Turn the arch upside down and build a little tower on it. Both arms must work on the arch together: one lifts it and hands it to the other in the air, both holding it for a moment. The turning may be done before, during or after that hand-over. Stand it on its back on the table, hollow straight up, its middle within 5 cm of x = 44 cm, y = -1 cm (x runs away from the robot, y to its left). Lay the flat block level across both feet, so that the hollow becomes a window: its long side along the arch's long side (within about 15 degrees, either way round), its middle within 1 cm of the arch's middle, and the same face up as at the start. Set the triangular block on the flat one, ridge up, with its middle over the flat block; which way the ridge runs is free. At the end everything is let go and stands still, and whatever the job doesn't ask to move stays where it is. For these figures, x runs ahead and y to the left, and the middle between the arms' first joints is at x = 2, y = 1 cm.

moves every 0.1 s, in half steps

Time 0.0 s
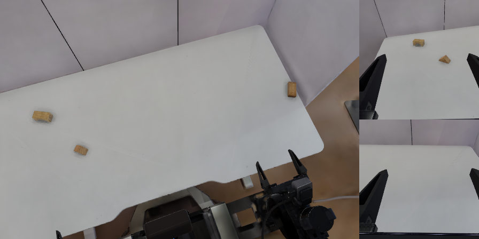C568 R567702299466500594594499534097 L413699246471499596595512528096

L497486514494500500500
L494474528487502500500
L486456555475502499500
L483446575468506499500
L472446605463506495500
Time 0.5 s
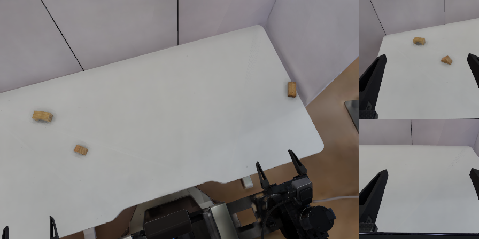C568 R567702299466500594594499534097 L411687259476515596596517521096

L467454624462508495500
L449472635462502495500
L452486642463506495500
L451508642466508494500
L451518642467508492500
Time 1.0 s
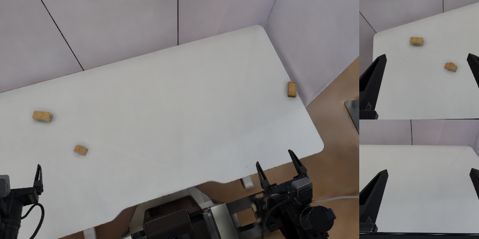C568 R567702299466500594594499534097 L401682289480540590597520513096

L446538636467506490500
L447548634471508492500
L445568627471508492500
L447578621471508492500
L448592613472508490500
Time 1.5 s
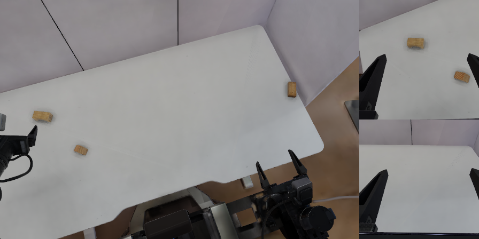C568 R567702299466500594594499534097 L388694319490560579599515501096

L451600606472508488500
L453614594474506489500
L456624586476506489500
L461634573477506487500
L462640563479504488500
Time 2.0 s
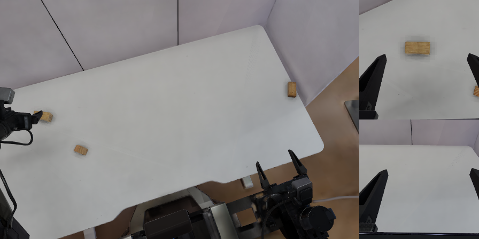C568 R567702299466500594594499534097 L378721340501575567600506492096

L472624543484502492500
L481606529488502493500
L489572517491502495500
L492546510
L497524503
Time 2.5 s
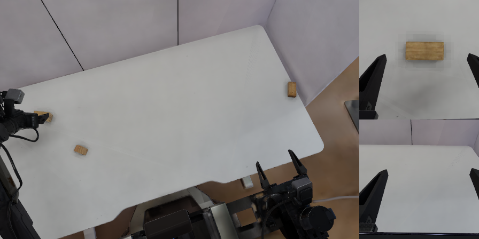C568 R567702299466500594594499534097 L374740346505580560600501491096

L500512500
L502506501
L502504501
L503506499
L503504499
L503504499
hold
L503520503
L502536505501502498500
L504552506499502497493
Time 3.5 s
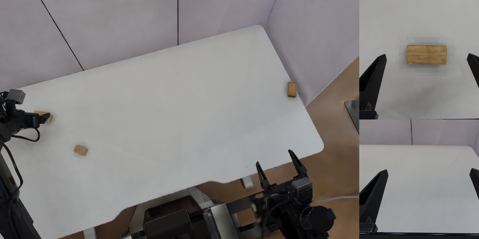C568 R567702299466500594594499534097 L373743347505579562600501490095

L505552504496502499493
L505542504
L505532504
L503526503498502499500
L503522503
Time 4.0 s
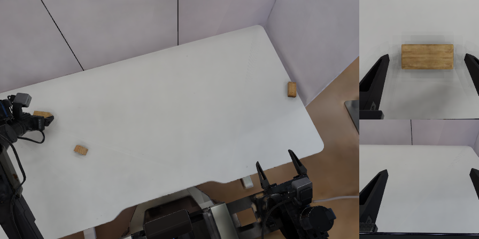C568 R567702299466500594594499534097 L374752348506580560599500489090

L503520503
L503516503
L502514505
L503516503
L504512501500500500460
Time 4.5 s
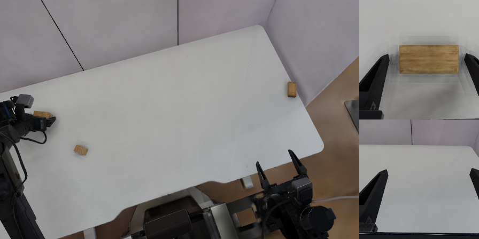C568 R567702299466500594594499534097 L374755349507580560599500489083

L504506501500502500460
L502502501500502500460
L502502501500500500460
L502502501500500500460
L503502499500500500460
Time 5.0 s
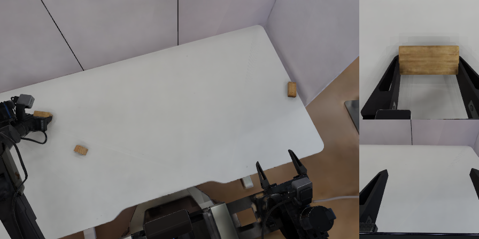C568 R567702299466500594594499534097 L374755349507579561599500489059

hold
hold
hold
hold
hold
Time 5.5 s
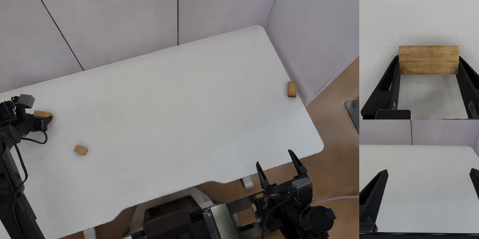C568 R567702299466500594594499534097 L374755349507579561599501488059

hold
R491486507499494504500 L502488501
R481472512496490505500 L503474499
R461454526492480510500 L516456497495496490490
R450440537489476513500 L525440496492494480490
